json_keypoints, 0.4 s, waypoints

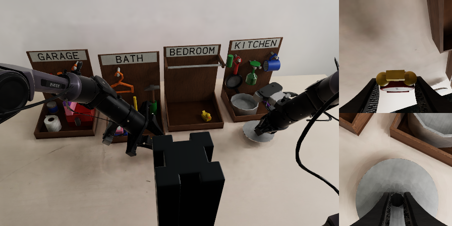R 394 -323 49, 43 26 -86, 53 -85 1, 14. L 353 -6 61, 1 -62 -79, 94 -27 22, 39. Camera -132 -8 579, 76 -5 -65, -7 -100 0
{"right": {"points": [342.2, -354.9, 152.3, 385.1, -309.2, 48.6, 402.8, -337.7, 48.8]}, "left": {"points": [351.9, 68.7, 155.5, 380.3, -13.5, 67.7, 325.2, 2.2, 54.8]}}

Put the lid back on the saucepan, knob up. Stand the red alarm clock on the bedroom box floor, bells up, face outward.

{"right": {"points": [342.2, -355.2, 152.5, 388.7, -315.2, 48.8, 399.2, -332.2, 48.9]}, "left": {"points": [364.7, 10.5, 181.1, 392.4, -54.5, 81.3, 361.7, -24.2, 63.9]}}
